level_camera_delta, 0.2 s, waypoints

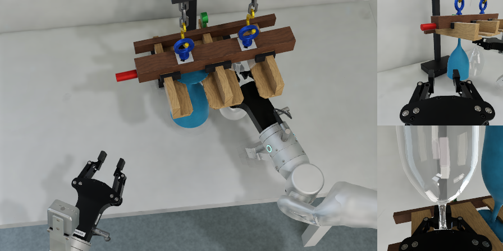R 95 870 557, -44 -4 89, -90 0 -44, 9. L -138 859 359, 37 -15 92, 93 0 -38, 29. Camera 1040, 0 89 45, 100 0 0

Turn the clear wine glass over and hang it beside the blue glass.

R500499500501500501521 L500500500500500500501
